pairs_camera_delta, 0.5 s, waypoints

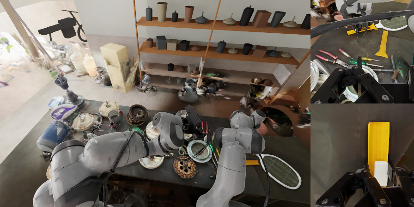R 731 303 1240, -2 68 73, 82 -41 40, 33. L 277 162 844, 80 26 54, 24 69 -69, 61. Camera 1111, 0 -71 -71

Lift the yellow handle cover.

R: position x=+0 y=-11 z=-13 rotation rx=+0.0 ry=-0.9 rz=-1.1 grip=+28 | L: position x=+0 y=+0 z=+0 grip=-1
